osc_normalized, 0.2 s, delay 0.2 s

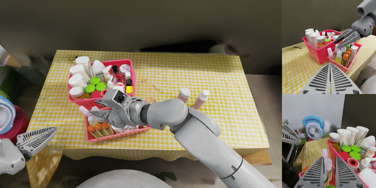R 539 48 152, 38 75 -54, 89 -45 0, 36. L 460 183 162, 62 -58 -53, -68 -73 0, 0. Base. Camera 273 -110 716, 48 -2 -88, -8 -100 -1

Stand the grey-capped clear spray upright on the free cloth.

[-0.008, 0.009, 0.003, 0.006, 0.001, 0.007, 0.40, 0.000, 0.000, 0.000, 0.000, 0.000, 0.000, 1.00, 0.000, 0.000, 0.000]
